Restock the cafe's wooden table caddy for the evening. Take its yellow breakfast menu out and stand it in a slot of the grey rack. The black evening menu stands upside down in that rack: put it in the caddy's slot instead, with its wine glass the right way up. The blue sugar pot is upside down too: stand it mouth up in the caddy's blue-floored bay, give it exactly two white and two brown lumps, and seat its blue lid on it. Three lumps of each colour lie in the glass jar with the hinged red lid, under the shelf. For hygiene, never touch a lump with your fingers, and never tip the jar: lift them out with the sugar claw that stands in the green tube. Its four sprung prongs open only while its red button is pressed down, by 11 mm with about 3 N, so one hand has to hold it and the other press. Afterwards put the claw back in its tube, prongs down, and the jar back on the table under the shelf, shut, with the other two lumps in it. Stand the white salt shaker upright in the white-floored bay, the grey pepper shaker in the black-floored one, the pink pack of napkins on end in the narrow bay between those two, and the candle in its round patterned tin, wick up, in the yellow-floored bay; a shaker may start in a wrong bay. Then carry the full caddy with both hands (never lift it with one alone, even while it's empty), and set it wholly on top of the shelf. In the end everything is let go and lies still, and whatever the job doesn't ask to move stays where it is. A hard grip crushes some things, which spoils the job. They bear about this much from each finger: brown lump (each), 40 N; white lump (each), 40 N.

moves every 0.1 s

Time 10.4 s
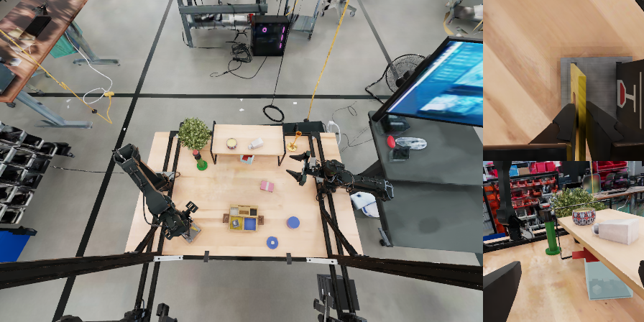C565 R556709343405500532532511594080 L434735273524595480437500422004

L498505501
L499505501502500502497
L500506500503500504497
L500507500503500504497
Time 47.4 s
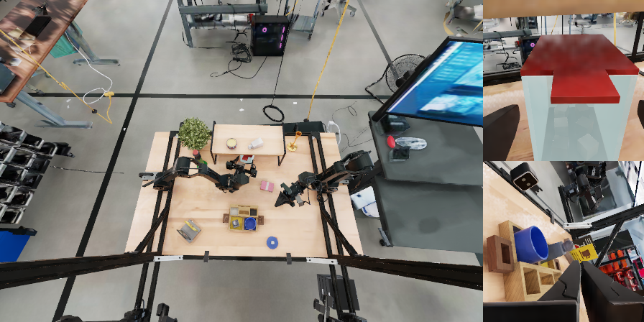C565 R539728293422511439468409524000 L505742365534514593594499466078

L503500507
L502501505
L502501505
L502501505
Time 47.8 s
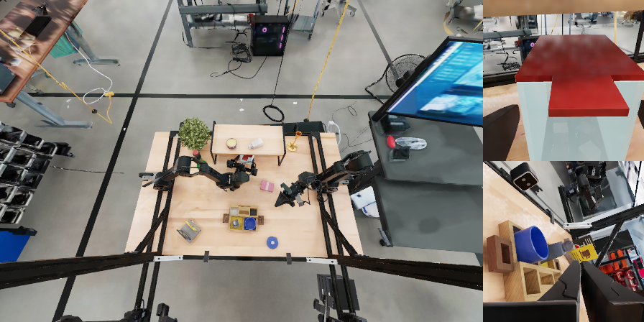C565 R539728293422511439468409524000 L506743368534514593594499466078

L501501505
L501501504
L501501504
L502501504
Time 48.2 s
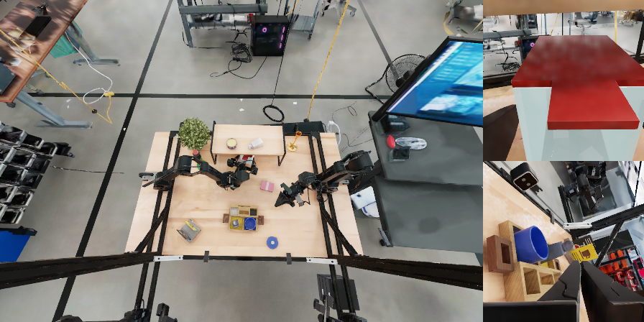C565 R539728293422511439468409524000 L506743369534514593594499466078

L502501505
L502501505
L501501504
L501500502501500500481
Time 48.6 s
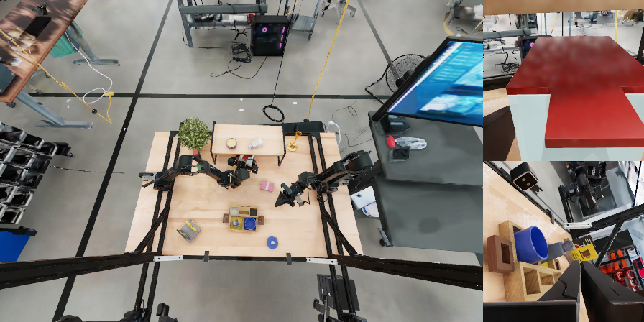C565 R539728293422511439468409524000 L507743371534514593594499466076

L501500500501500500481
L500500500500500500487
L500500500500500500491
L500500500500500500491
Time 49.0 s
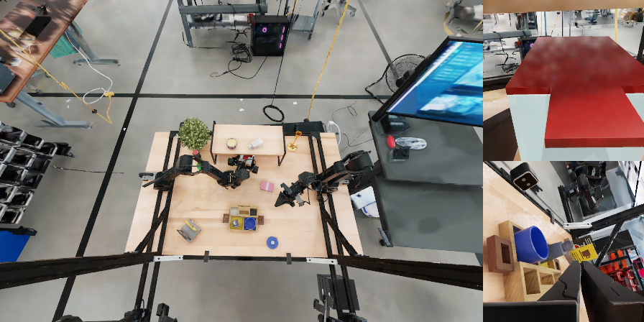C565 R539728293422511439468409524000 L507743371534514593594499466070

L500501500500500500490
L500496500
L500493499
L500495499
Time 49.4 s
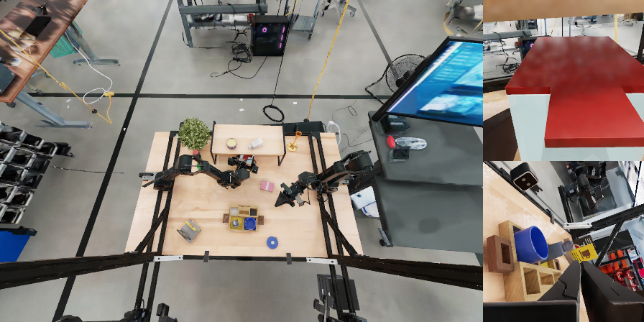C565 R539728293422511439468409524000 L507743371534514593594500466070

L500496500
L500498501
L500498501
L500498500
L500498500
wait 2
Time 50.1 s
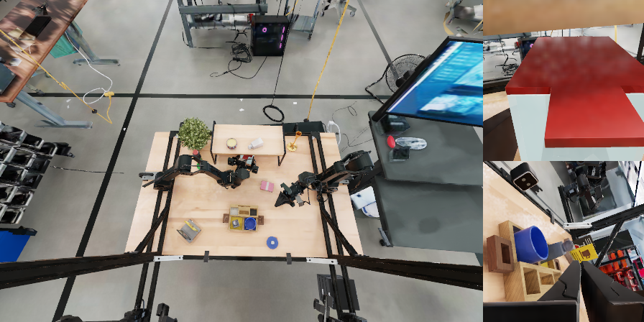C565 R539728293422511439468409524000 L507742371534514593594500466070

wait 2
L498500495
L496501489500501500490
L495501487
L495500487500502500490
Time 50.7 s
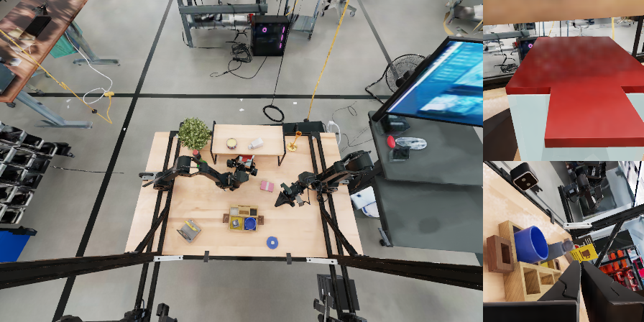C565 R539728293422511439468409524000 L505742367535514593594499465070

L496499487
L496500487500502501490
L496500487500503500490
L495500486500504500490
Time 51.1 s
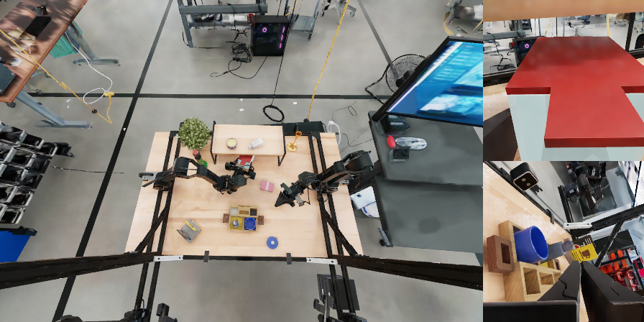C565 R539728293422511439468409524000 L504742362538514591592500462070

L495501486500504500490
L496500486500504500490
L496500486500504500490
L496501486500505500490
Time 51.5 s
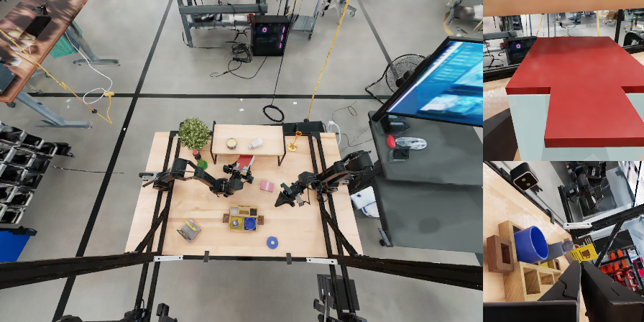C565 R539728293422511439468409524000 L502742356543514589590499457070

L496500487500505500490
L496500486500506501490
L496500486500507501490
L496501486500507500490
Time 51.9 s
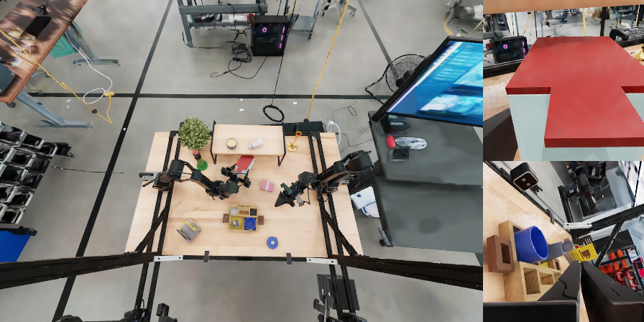C565 R539728293422511439468409524000 L500742351551514585586500449070

L497501486500507500490
L497500486500508500490
L497500486501509500490
L497501486501509500490
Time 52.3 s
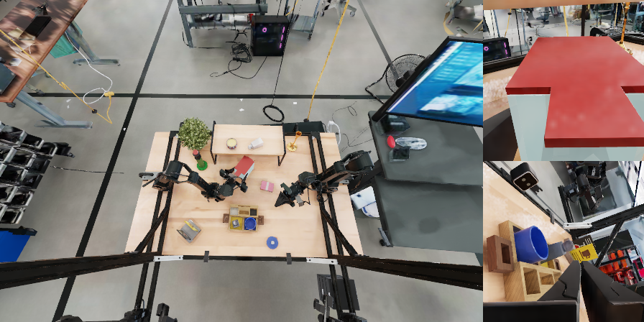C565 R539728293422511439468409524000 L499742346559514580581499441070

L497500486500509500490
L497500486500509500490
L498501485500510500490
L498501485501511500490
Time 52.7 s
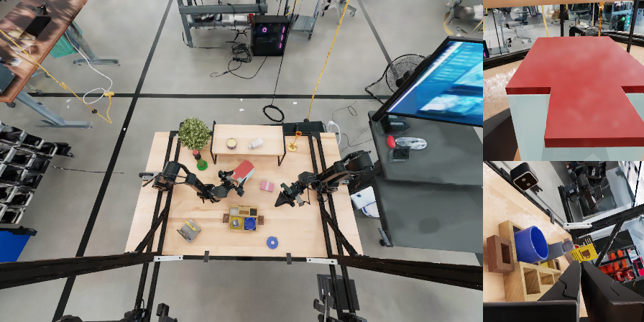C565 R539728293422511439468409524000 L497742340570514570571499430070

L498501485501511501490
L499500485501511500490
L500500484500511500490
L500500485500511500490
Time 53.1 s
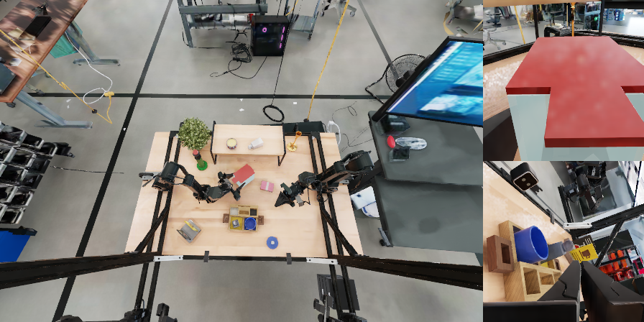C565 R539728293422511439468409524000 L497742334579514559560499420070

L500501486500511500490
L501501485500511500490
L502500485501510500490
L502500486501509500490
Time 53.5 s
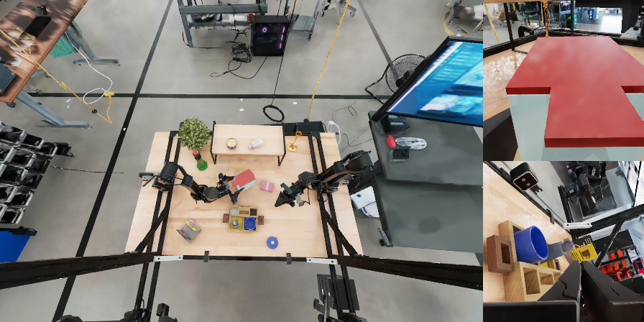C565 R539728293422511439468408524000 L497742328587514547548499412070

L502499490500506500490
L503500492500505500490
L503500492500504500490
L503500491501505500490
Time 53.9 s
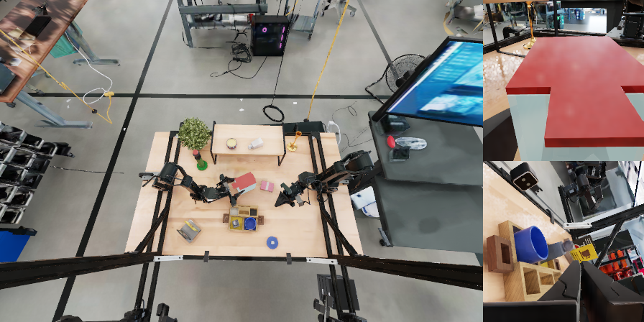C565 R539728293422511439468408524000 L498742325590514541542499409070

L502501494500503500490
L502500495500502500490
L502500494500502500490
L503500494
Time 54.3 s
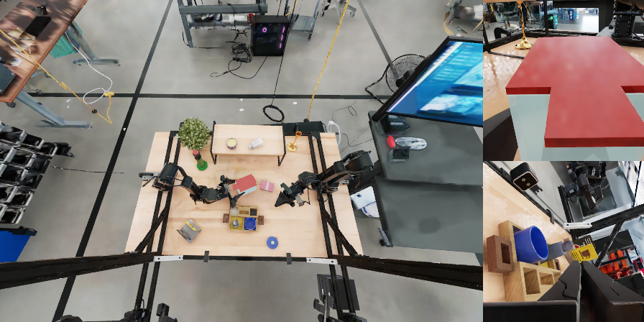C565 R539728293422511439468408524000 L498743323591514539539499408070

L503500494500502500490
L502500495
L502500496500502500490
L503500496
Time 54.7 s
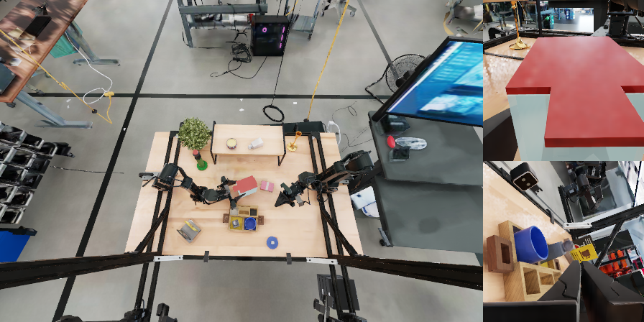C565 R539728293422511439468408524000 L499743321592514536537499407070

L503501495
L503500495
L503500495500501500490
L502501497
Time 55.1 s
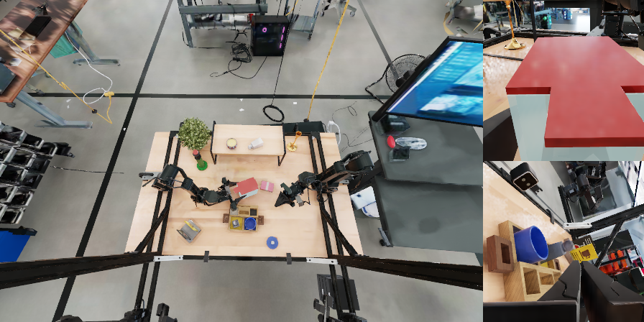C565 R539728293422511439468408524000 L500743319592514535536499407070

L501503498
L501504498
L501505499
L501505499
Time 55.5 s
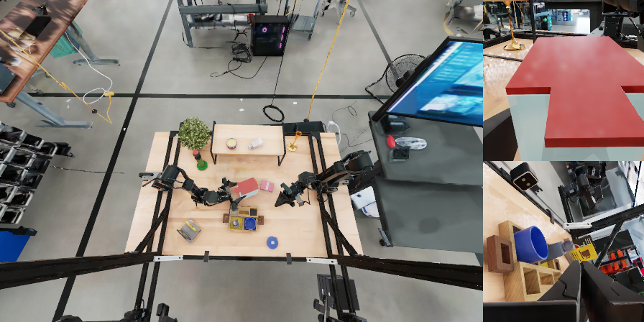C565 R539728293422511439468408524000 L501743319592513536536498407070

L500504500
L500504500
L500503500
L500503500
L500503500
L500503499
L499503500
L499503500
L500502500
L500503500
L499503500
L499502500
L499503500
L499503500
hold
L500502500
L500502500
L499502500
L499502500501501501514
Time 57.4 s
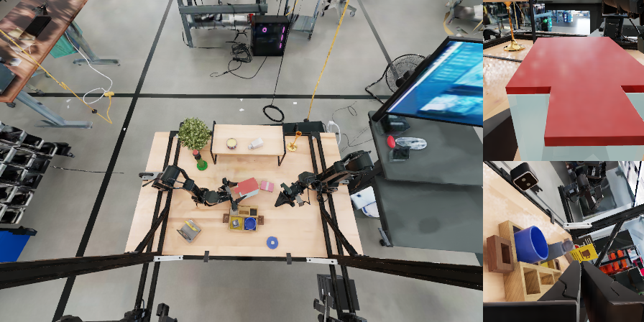C565 R539728293422511439468409524000 L501743319593513535536498407071

L499502500501501501510
L499502500501500501508
hold
hold
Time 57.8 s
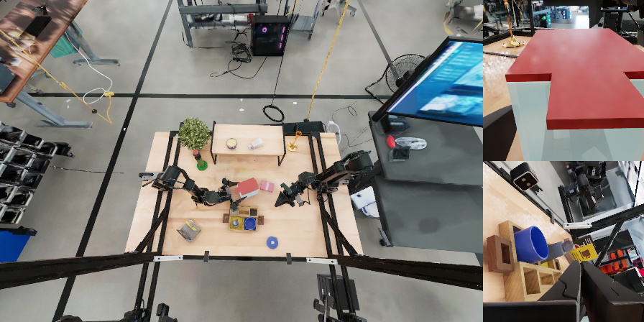C565 R539728293422511439468409524000 L501745319593514535535500407079

hold
hold
L496498498
L492497496
L489497495
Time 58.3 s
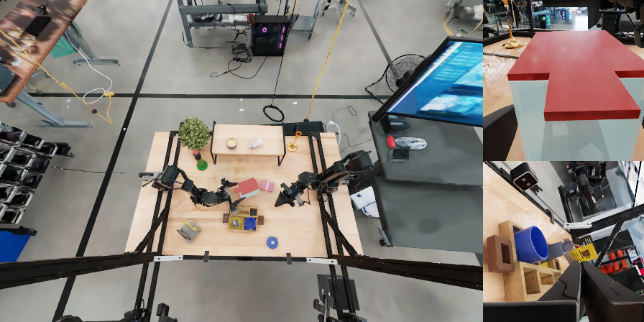C565 R539728293422511439468409524000 L499744317593514535535500406079

L488498496
L488497495
L488498496
L488498496499500500460
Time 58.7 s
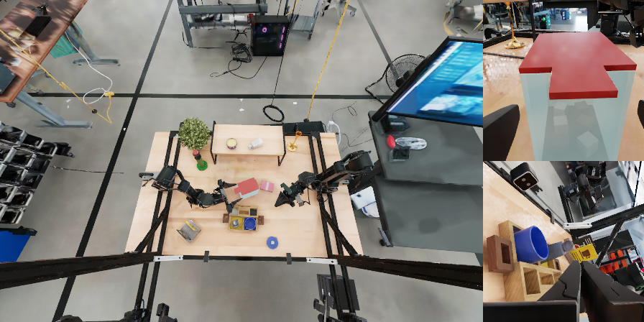C565 R539728293422511439468409524000 L495743316593514535535500406079

L488497496499500500460
L489497496500499500460
L489498496500499500461
L493499498500499500474
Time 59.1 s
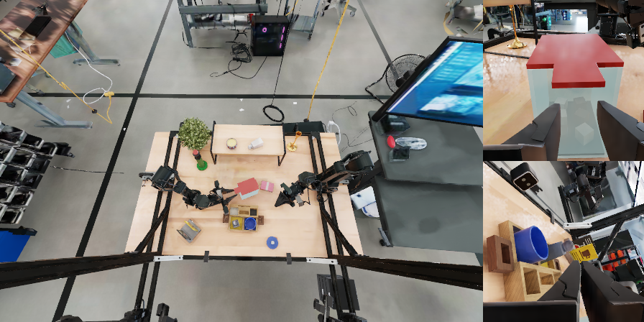C565 R539728293422511439468409524000 L490741314593514535536500407017

L498500499500500500487
L501495501
L503489502
L504486501
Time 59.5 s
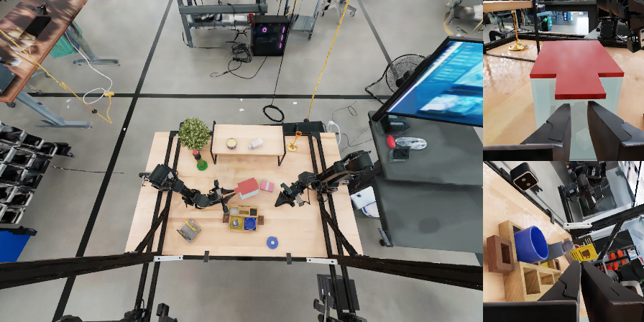C565 R539728293422511439468409524000 L490739314592514536536499407010

L504485501499500501500
L504486501
L503487502500500502500
L504486502499500502500
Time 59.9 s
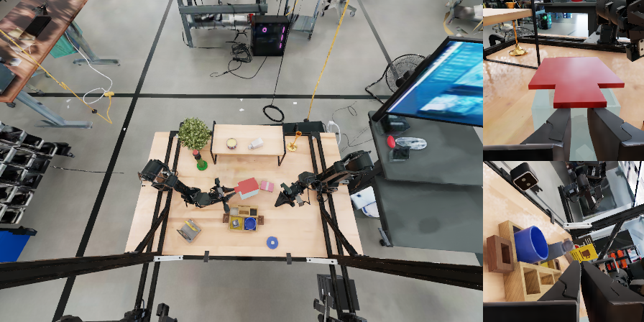C565 R539728293422511439468409524000 L492734315592515535536499407010

L504486502
L505486502499500502500
L504486502
L505486502499500502500
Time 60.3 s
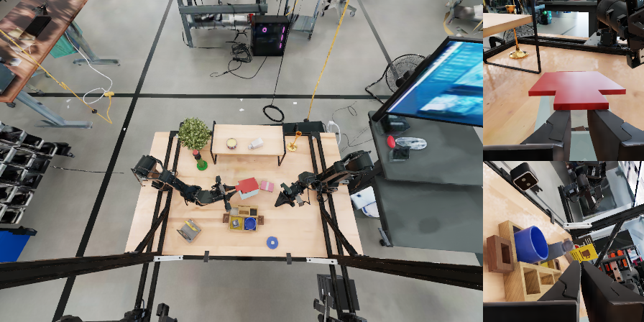C565 R539728293422511439468409524000 L494728316592519535536499407010

L506486502499500502500
L507486502499500502500
L507487503499500502500
L508488503499500502500
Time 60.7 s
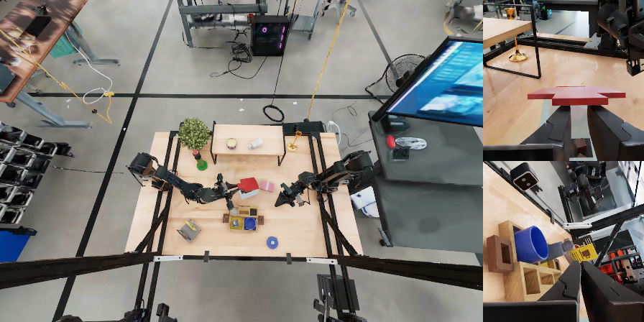C565 R539728293422511439468409524000 L497723317591522535536499407010

L509489504499500502500
L509489504499500502500
L509489504499500502500
L510490504499500502500
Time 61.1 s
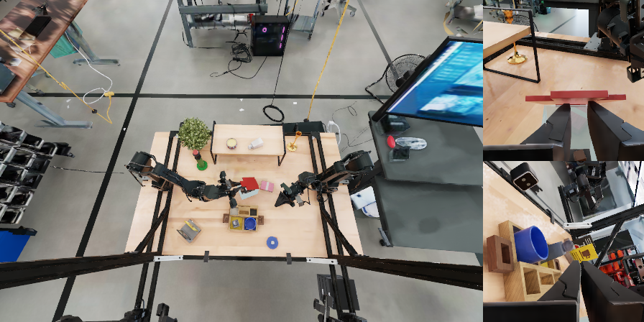C565 R539728293422511439468409524000 L501719318590525535536499407010

L510491505499500502500
L511491505499500502500
L511492504499501503500
L512493505
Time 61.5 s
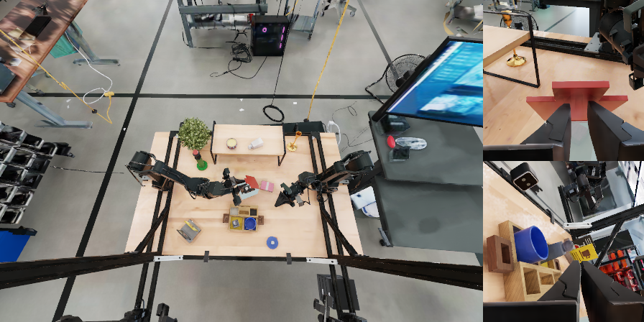C565 R539728293422511439468409524000 L505715320590529534536499407010

L512495505500500502500
L512496505499500503500
L513496505
L513496504499500502500
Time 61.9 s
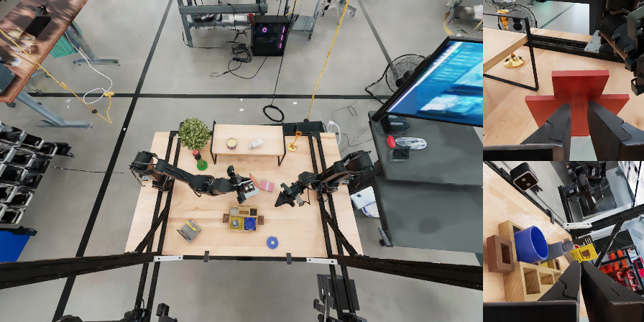C565 R539728293422511439468409524000 L510714322589532533536499407010

L513497505499499502500
L513498505499500503500
L513499506
L513500505499500503500
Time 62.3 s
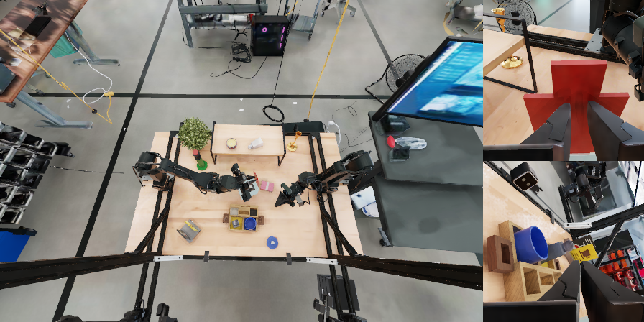C565 R539728293422511439468409524000 L516713324588535533536499407010

L513501505
L513503505499500503500
L514504505499500503500
L514503505499500503500
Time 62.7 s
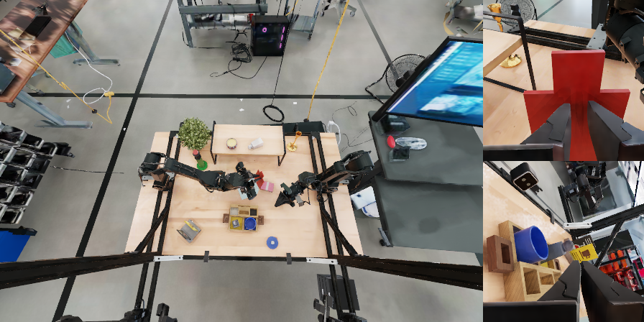C565 R539728293422511439468409524000 L520714326586539533536499407010

L513503505
L512503505499500502500
L513502504499500503500
L513502504499500503500
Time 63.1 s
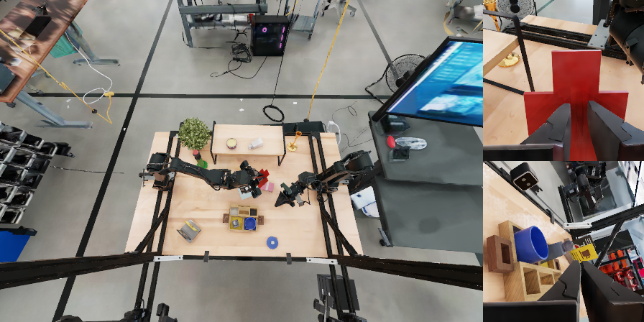C565 R539728293422511439468409524000 L526715328585542532536499407010

L513503504499500503500
L512507504
L510508504499500503500
L506506502
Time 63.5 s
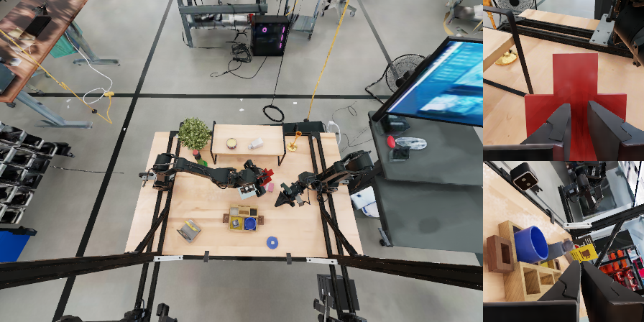C565 R539728293422511439468409524000 L530717330583545532537499407010

L505506503
L506508502499500501500
L505508502
L505506502499500502500
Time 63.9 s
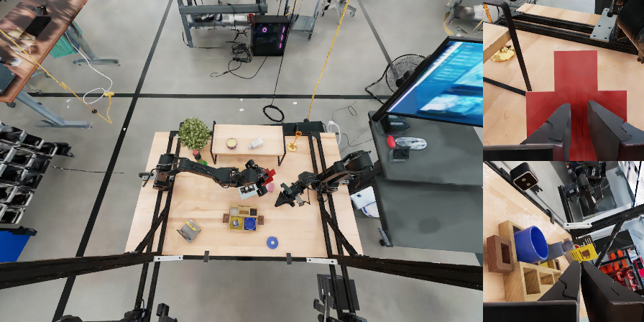C565 R539728293422511439468409524000 L532719331582547532536499407010

L504507502
L504507502499500502500
L500501500499500501540
L496495498500500501540
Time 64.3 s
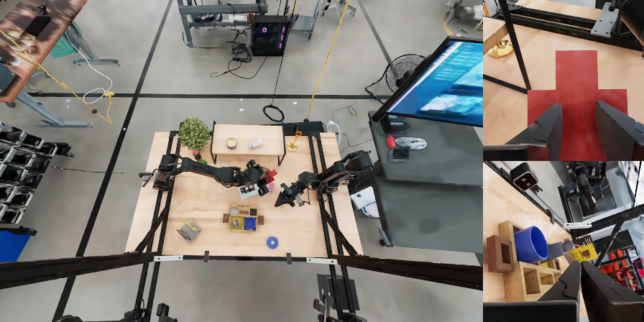C565 R539728293422511439468409524000 L533721331581549531536499407030

L494492497500500500529
L494491497500500500510
L494491498
L493490497
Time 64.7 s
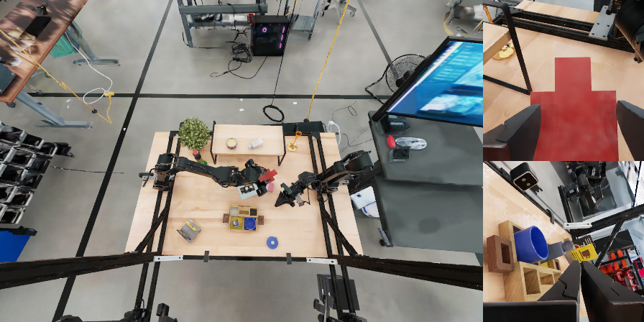C565 R539728293422511439468409524000 L531717330581549531536499407049

L496495498
L498499499
hold
hold
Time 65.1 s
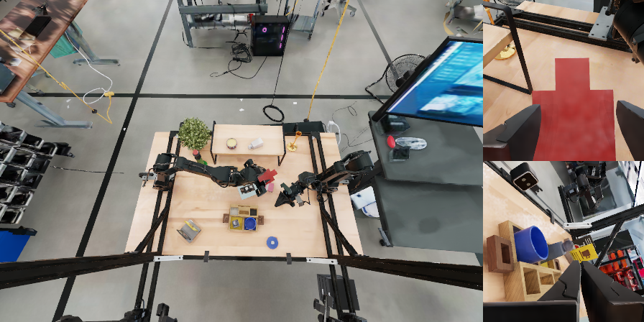C565 R539728293422511439468409524000 L530717330581550531536499407049

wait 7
L499501500
L494503499499498502500
L487507500497495504500
L481511499495493505500
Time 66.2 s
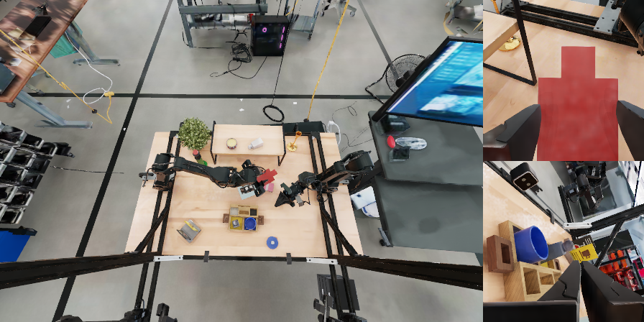C565 R539728293422511439468409524000 L528718330579552532539498408049

L474514499494491505500
L468516500494489506500
L461517500494487507500
L455517502495485508500
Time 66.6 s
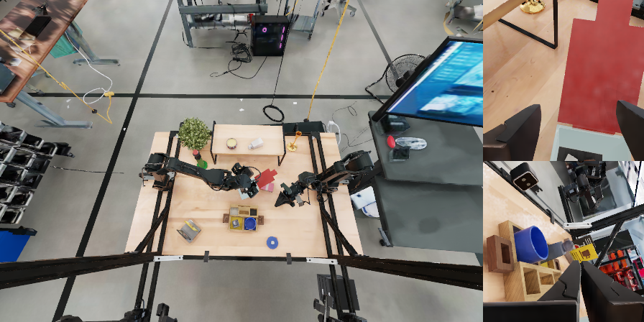C565 R539728293422511439468409524000 L513723329567562541555495417049

L451517504496484507500
L447515505497483506500
L444513507499482505500
L441510510501482505500
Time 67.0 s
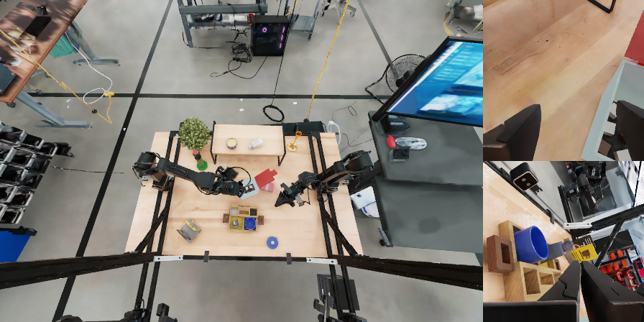C565 R539728293422511439468409524000 L491728331551568554574498432049

L439508511502482504500
L440504513504482502500
L441502516506483501500
L444499517508485499500
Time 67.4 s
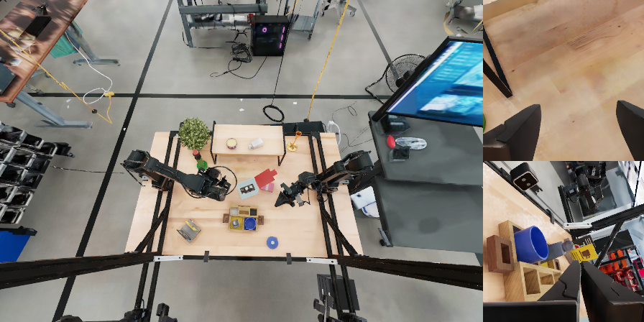C565 R539728293422511439468408524000 L468729337535564569588504452049

L446497517509487498500
L451494517510489496500
L455492517511491496500
L460491517510493495500
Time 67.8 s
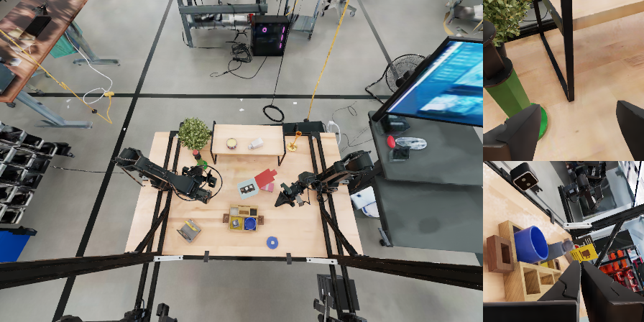C565 R539728293422511439468408524000 L451726343528553580593505464049

L465491515510495495500
L471491513509496494500
L476491512508498495500
L480492510507499496500
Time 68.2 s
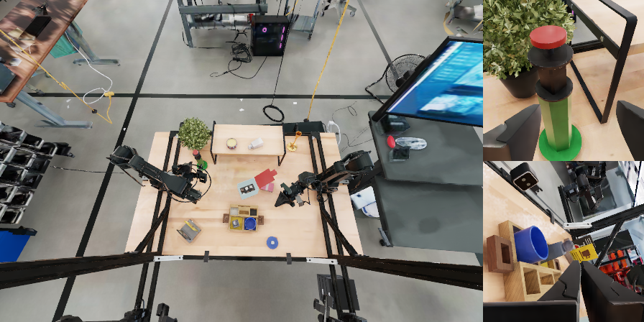C565 R539728293422511439468408524000 L438722349527539588595501470049

L485494508506500497500
L490496505504500497500
L494497503
L497499502
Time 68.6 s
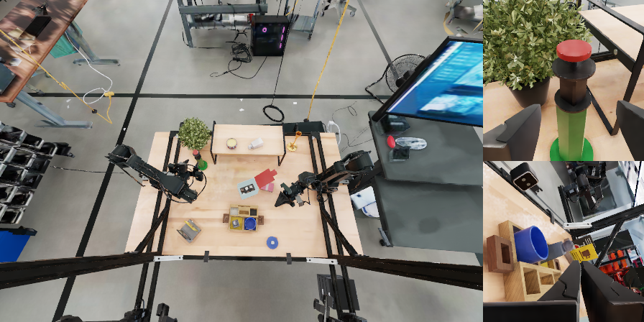C565 R539728293422511439468408524000 L434720350528534590596500470049

L499500501
hold
hold
hold
